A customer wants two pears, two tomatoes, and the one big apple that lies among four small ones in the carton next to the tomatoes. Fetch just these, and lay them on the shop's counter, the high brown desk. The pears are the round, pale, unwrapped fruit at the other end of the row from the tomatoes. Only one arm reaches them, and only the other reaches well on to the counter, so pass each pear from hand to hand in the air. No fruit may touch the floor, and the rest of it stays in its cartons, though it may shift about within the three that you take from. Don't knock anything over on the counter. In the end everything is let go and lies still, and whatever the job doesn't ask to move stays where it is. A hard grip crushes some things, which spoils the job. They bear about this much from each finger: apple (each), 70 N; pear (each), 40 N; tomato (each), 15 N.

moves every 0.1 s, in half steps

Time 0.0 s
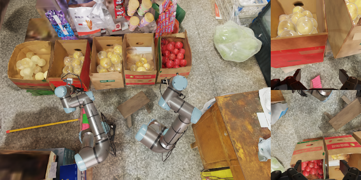C565 R562775390504588546400501509087 L378847409503587549600502491087

R505500508499492497485 L499488502498496499500
R511500516498486492485 L497474501498494499500
R525502536496468484485 L496438502497484498500
R536502554495452476490 L494404503492478498500
R552506584492426463500 L490362501490466497500
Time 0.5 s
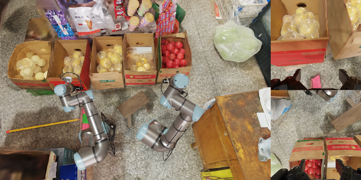C565 R565775393504589546400506497073 L377840409501588547600501496087

R565510610491404453500 L485328498490456497500
R572518633490386443500 L472318504492452498500
R576524650488374437500 L458320512494450499500
R573532655488370437500 L429342534496450500500
R569538659488370437500 L402362556498452499500
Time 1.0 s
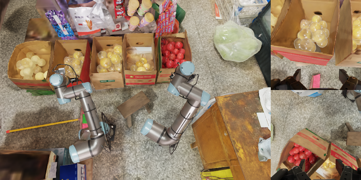C565 R575777413504590543424531443073 L372815411491590542598500521087

R564546663487366436500 L365394578502454501500
R559552667487364436500 L336420593503458502500
R552560672487362436500 L311446595503460502500
R545568675487360436500 L293462594505462503500
R535574672487362439500 L282482585503464502500
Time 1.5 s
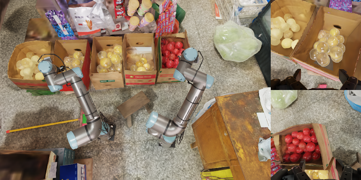C565 R584786438505592540493540409073 L348803424482590540591500542087

R530578669486364441500 L275496578502464501500
R521584668486364441500 L279516572498468499500
R516590670486362441500 L285532566493470496500
R508600672486362441500 L291556563489472491500
R502608670485362442500 L297576561484474488500
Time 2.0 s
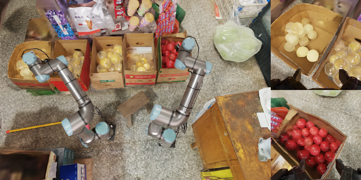C565 R587798463506593537566524429073 L315806436476591535583500556087

R496616660481376449500 L318588553482476487500
R491622648480392456500 L338594546482480487500
R488636635475418464500 L374582532484484488500
R484648625472438469500 L405566523487488490500
R482656610466464475500 L439544513492492493500
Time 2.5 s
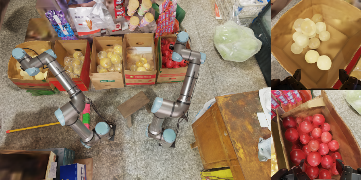C565 R586818485509595530596500471073 L293818442479595525577500564087

R479662602464480479500 L464528506496496495500
R482648585466492482500 L482514503
R484634570469498486500 L490508501
R487606553477502489500 L496504500
R490582541482502492500
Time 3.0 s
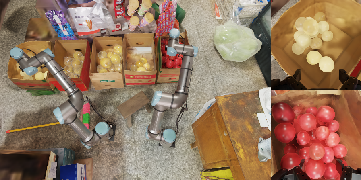C565 R584838497517598514597487477073 L289820443480595523576500565087

R494554526487502495500
R495532516492502498500
R498518508
R498510503
R499506502
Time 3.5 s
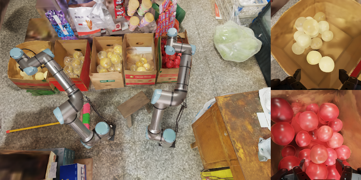C565 R583843500518598510596484477073 L289821443481595523576500565087

hold
hold
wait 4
R502508501 L501510505499494497500
R502518504 L501520510499488495500
R509546508 L503544518496474486500
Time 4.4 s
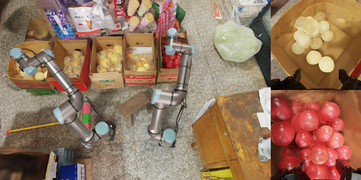C565 R583845500518598509596484477073 L289821443481595523575499566087

R514570508 L504566528494462478500
R518586508 L507598539490444466500
R521596508 L510620546487430460500
R519588507 L516644551480414456500
R518578506 L521660554475404452500
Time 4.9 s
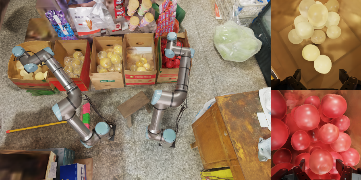C565 R585858502518598509596484477073 L291836448492599513550492586087

R514558504 L524652549473406459500
R510540503 L526642543473412463500
R506522501501500498483 L521610531477432472500
R504510500501500498483 L516584524482448480500
R503502499501500498483 L510554515487468487500
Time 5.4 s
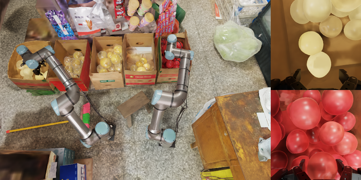C565 R587864502518598509596484477066 L294855454507600501510499599087

L507532509492482493500
R499486497 L504518505496490495500
R497476498 L502508504
R491450495 L501504503
R487428495
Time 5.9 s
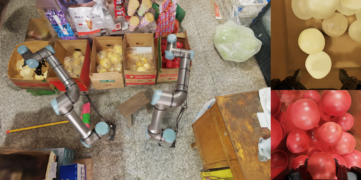C565 R587862502519598510596484477056 L295858455510600499504501600087

R483414493
R483408490
R485422491
R486436492
R490458494
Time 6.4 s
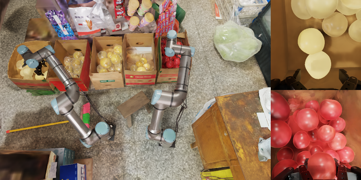C565 R584849501519598510596484477056 L295858455510599498504501600087

R495474497
R497488498
R498494499
hold
hold
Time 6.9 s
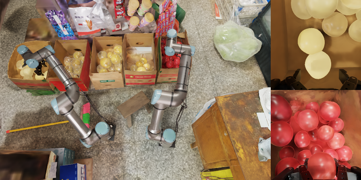C565 R584847500519598510596484477056 L295858455510599498504501600087

hold
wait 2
R502490497503498502500 L500510500
R502478492505498503500 L501520498
R507448481510498506500 L501546498
R512420468515498509500 L504570498
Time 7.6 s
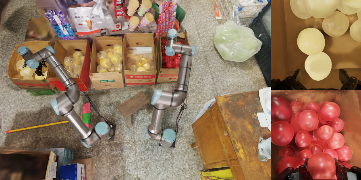C565 R584845499518598511596485477056 L294861455510599498504501600087

R514378448525496513500 L506590497
R517346431531496514500 L509604496
R526324413536500510500 L509598496
R534310399539506505500 L511586497
R549316390536518494500 L510564499
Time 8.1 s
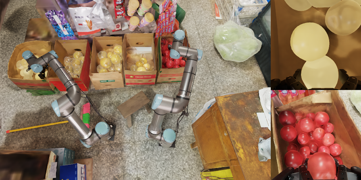C565 R587823489512596526597494476056 L295875455510599498504501600087

R562324383534528485500 L507546500
R580332373530542476500 L504528500500500500460
R595338366529556471500 L504514500500500500460
R603340357529564466500 L502506501500500500460
R606340349530570464500
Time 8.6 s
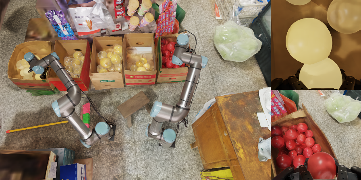C565 R599798471531588536588488454056 L296879454510599499504501600082

R602340342533572464500 L502492501500500500463
R597338336535572465500 L499480502500500500463
R588342336536568466500 L496450502500502500463
R579348335536566466500 L491420504
R571350328538564467500 L487388499504514505490
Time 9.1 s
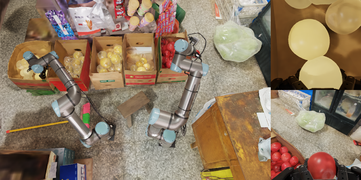C565 R612776449556575534565485426056 L296875455510600499504501600082

R565350323540564468500 L482362494508524510490
R561358313539566470500 L478338482517548519490
R561366306537568473500 L475324471523566528490
R563388303530572476500 L477312461527586537490
R565404299526576480500 L477298452529598545490
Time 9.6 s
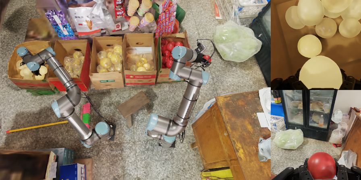C565 R623754420579558522530494405056 L292850452500600506531494595082

R570424291516582484500 L480304447524600549490
R571436282511590486500 L484312444521598552490
R565442276505592484500 L489348452513578545490
R556446275501592482500 L493382461509560536490
R542450299498582480500 L497422473506538525490
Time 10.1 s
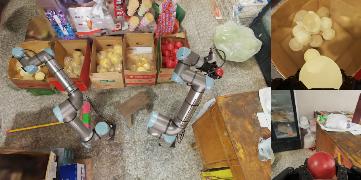C565 R634744387585551486484499401056 L290825445483596521571497571082

R530452323495570481500 L499454483504522514490
R519460362496554484500 L499474490502512508490
R511468395496540486500 L500486496501506503490
R506478431499526490500 L499492497
R503488460499516495500 L499496497
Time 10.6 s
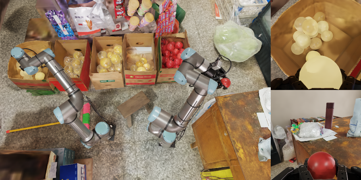C565 R637739368582543462458500409056 L290821444480595523576500565082

R502492478499508497500
R500496488
R500498493
R500498496
hold
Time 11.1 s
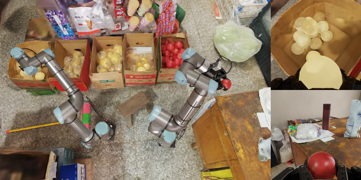C565 R637738366581543460456500410056 L290821443480595523576500565082

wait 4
R507502492500504500500
R515504483502508501500
R534510462501516503500
R550514443502522504500
R569518406503534506500
R587524377505542508500
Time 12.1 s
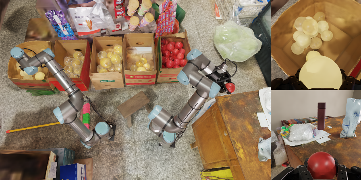C565 R641739360577544454449500414056 L290821443481595523576500565082

R593526343506550506500
R592528320506554506500
R581528304505554503500
R567526296503554502500
R547524284501552498500
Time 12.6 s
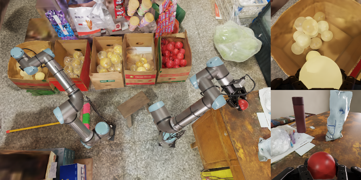C565 R655743335561547437428500431056 L290821443480595523576500565082

R531524274499552497500
R510522278495550497500
R495520284493548496500
R483524304492542498500
R474528324492536498500
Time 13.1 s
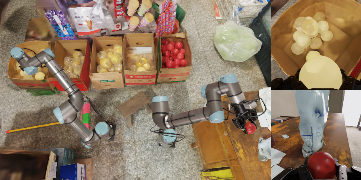C565 R658746299542545421411501454056 L290821443480595523576500565082

R477534361492528498500
R481538394494520499500
R489536428496512500500
R495532453497506501500
R499524474
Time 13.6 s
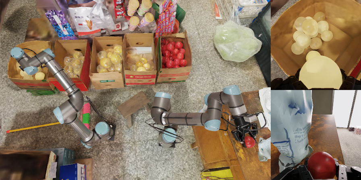C565 R655751284534542416407500463056 L290821443480595523576500565082

R502518485
R502512492500500500516
R502508497500500500516
R503504499500500500516
R503502499500500500516
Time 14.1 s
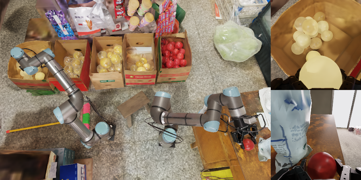C565 R655753282533542416407500463070 L290821443480595523576500565082

hold
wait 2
R498496508 L510492499501500503490
R496492514 L518482497502502504490
R493482535502498501500 L546462490508506507490
R490474552 L568444482513508510490
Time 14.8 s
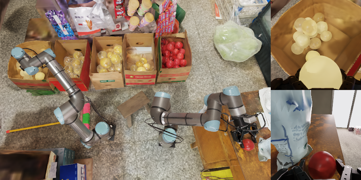C565 R655752284533542416407500463072 L291819443480595524576500565082

R495466588504490500500 L604422473518514513490
R497460619504484500500 L632408464523516516490
R505464656504474500500 L648412481528522516490
R510468684505466503500 L656422499530526516490
R505474707503456502500 L653444544532530512490
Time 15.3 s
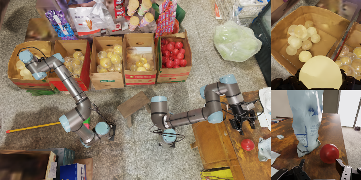C565 R655747303541545421411500454072 L311806440475589538582499557082

R498478720503450502500 L648462583533534508490
R483482722502446501500 L650478628534538501490
R469482718500446500500 L654488663533542496490
R447482715497444498500 L660494678532544493490
R430480712495442497500 L665498681530544492490
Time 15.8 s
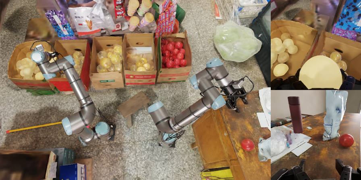C565 R654744333559546433425500434072 L332802456482581555591492541082

R419486708495438497500 L673498674531544491490
R411490705497434498500 L680500667529544490490
R411502705501428503516 L688502658529546490490
R413514706502422508516 L696500648528546488490
R421524709504418514516 L704500634528548488490
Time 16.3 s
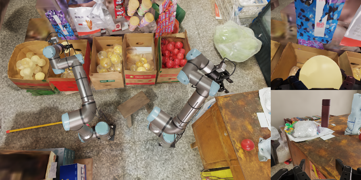C565 R641744368580545460456499410078 L362801484503571571597482514082

R428530708504412516516 L711498622526548487490
R425532714504408516500 L719498609526548487490
R421530716503402515500 L724498597527548486490
R412536713500402516500 L730498582525548485490
R405544709495402516500 L734498571525550485490
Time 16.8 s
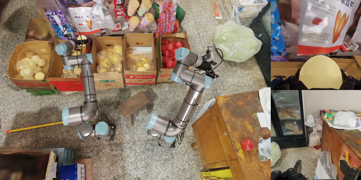C565 R630749401585553501502499400088 L395800500526559576596476486081

R400566697489408523500 L737498554524550484490
R395588686483414529500 L740498542524552484490
R392608666478424538500 L743498525523552485490
R391624654474432545500 L744498512523552485490
R378636639471434550500 L750498494524554484490
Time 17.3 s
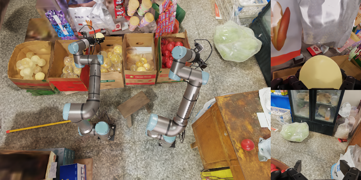C565 R617761426570566528542495409088 L427799506548548574588472461081

R368644629469436556500 L754500478522556483490
R351644619469436561500 L752500463522556483490
R340642610470436563500 L747502448520558482490
R323634600471436569500 L740504432520558482490
R312626591472436572500 L733504419519558483490
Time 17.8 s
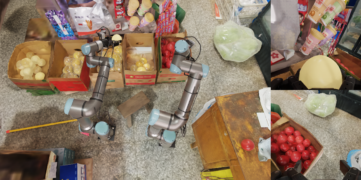C565 R595783445535587534570499429088 L465798501572534561569471434081

R304610580475438574500 L723506406519556483490
R301596570479440576500 L714508394519556483490
R290578564482440582500 L688508395516550484490
R281562561485442589500 L665510398513546487490
R272536560488444595500 L626510416511536490490
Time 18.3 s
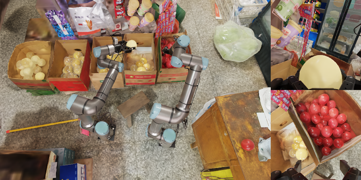C565 R565799457488596526586524454088 L497798487589522540545474415081

R265514559491448602500 L595510433507528492490
R271482565495454606500 L560508457505518496490
R280458570499460611500 L536506475502512497490
R315442570502472603500 L519506488501506498490
R347434570503480593500 L510506494
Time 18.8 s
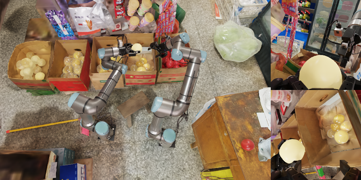C565 R528798467431571512567570474088 L508798478594518530534476409081

R390440560503488574500 L505506499
R421448551503494558500 L503506499
R452464534501498538500 L502506501
R472476523501500522500 L502504501
R486486512500500512500
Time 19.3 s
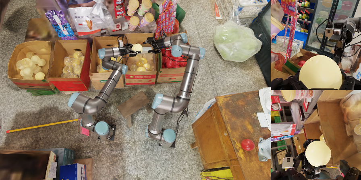C565 R517791474413549510546586477088 L509799478594518530533476409081

R492492505
R496496502
hold
hold
hold
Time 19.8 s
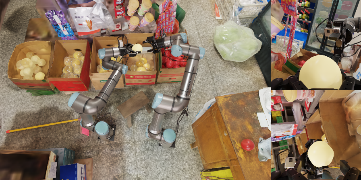C565 R516790475412547510544587477088 L509799478594518530534476409081

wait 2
R495506501
R489510503
R471522506
R455532506
R439538506
R429544507
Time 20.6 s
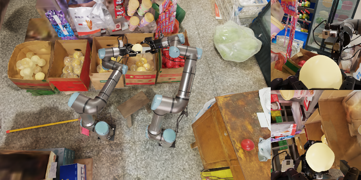C565 R511794476412547509544587477088 L509799478594518530534476409081

R427542506
R430538505
R438532503
R445528502
R455522501
